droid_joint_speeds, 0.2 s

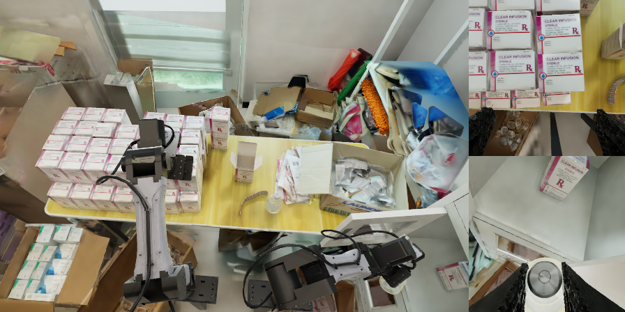R joints -70 74 37 -4 13 -18, 83 -506 112, 3 -77 -64, -86 -34 37, 31. L joints 12 77 98 -83 5 10, 277 203 301, 47 2 -88, 1 -100 -2, 92. Camera -107 10 970, 55 2 -84, 7 -100 2

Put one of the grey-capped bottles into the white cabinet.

[-0.17, 0.60, 0.27, 0.48, -0.10, -0.06, 1.00, 0.00, 0.00, 0.00, 0.00, 0.00, 0.00, 0.02]
